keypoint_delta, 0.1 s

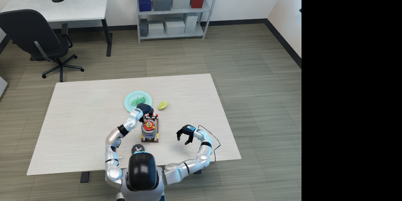R 198 1065 398, -47 57 -67, -81 1 59, 38, tips -56 58 113, -53 104 120, -62 49 36. L -32 944 500, 9 98 -18, 68 7 73, 48, tips 4 52 125, 5 110 132, 42 42 54. Camera 1215, -1 83 56, 100 1 0

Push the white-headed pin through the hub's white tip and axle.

R500500500504500497495500503t500501500m500500500 L469477485486499496523503520t498509499i498493499m500500500
